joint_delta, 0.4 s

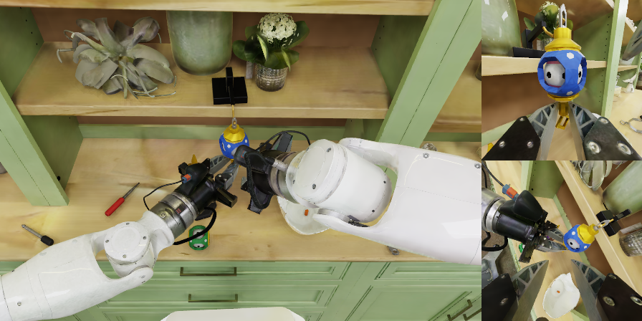R joints 63 -43 -44 -127 102 41 -7, 458 -49 341, 65 32 -69, 75 -42 51, 40. L joints 28 -32 -4 -117 -67 -9 20, 537 -12 275, 77 -64 -2, -64 -77 0, 14. Camera 2 2 909, 65 -4 -76, -3 -100 2

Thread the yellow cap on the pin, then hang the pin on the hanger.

R500500500500500500500501 L498497499511495504487486
